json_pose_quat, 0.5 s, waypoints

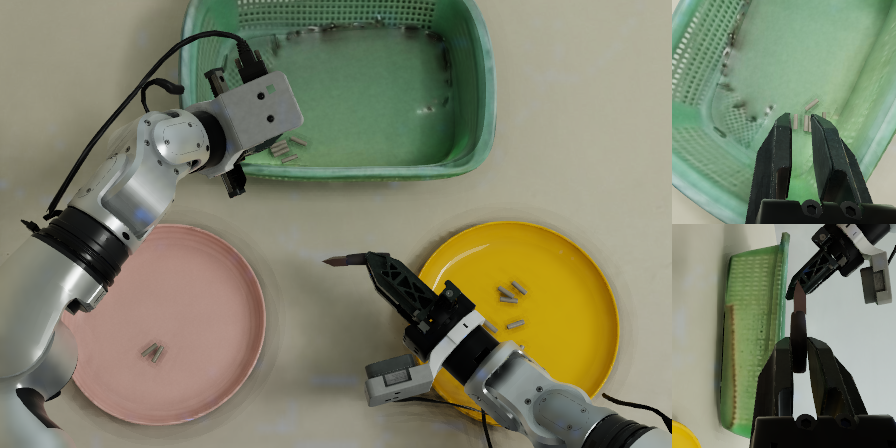R 305 -29 99, 63 78 -5, 6 2 100, 11. L 433 82 97, 53 -45 -72, -82 -48 -31, 14. Camera 81 -18 927, 30 3 -95, 11 -99 0
{"right": {"position": [0.305, -0.029, 0.099], "rotation": [0.218, 0.254, 0.680, 0.652], "gripper": 0.011}, "left": {"position": [0.433, 0.082, 0.097], "rotation": [0.047, 0.775, -0.508, 0.374], "gripper": 0.014}}

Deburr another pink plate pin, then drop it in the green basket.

{"right": {"gripper": 0.000}, "left": {"position": [0.435, 0.083, 0.101], "rotation": [0.049, 0.775, -0.504, 0.378]}}
